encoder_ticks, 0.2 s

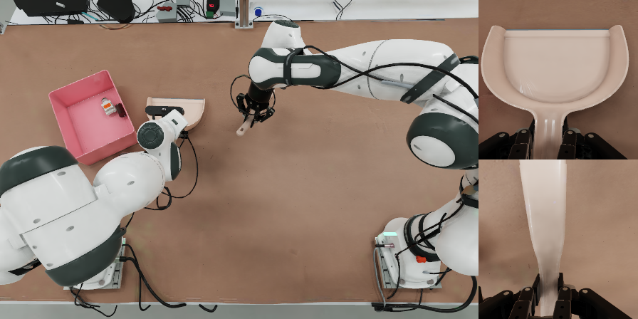R joints 47 29 -2 -101 33 122 53, 384 -5 149, -35 26 -90, -47 -88 -7, 25. L joints 69 -35 -129 -150 -73 181 8, 387 285 51, 45 8 -89, 1 -100 -8, 32. Camera -95 21 1036, 36 1 -93, 0 -100 -1
2583,2374,2023,902,2420,3431,2650,25,2832,1655,583,337,1218,4103,2135,32

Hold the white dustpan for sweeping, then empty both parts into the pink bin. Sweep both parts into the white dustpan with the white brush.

2551,2314,2077,778,2564,3572,2463,0,2964,1709,462,381,1158,4169,2208,0
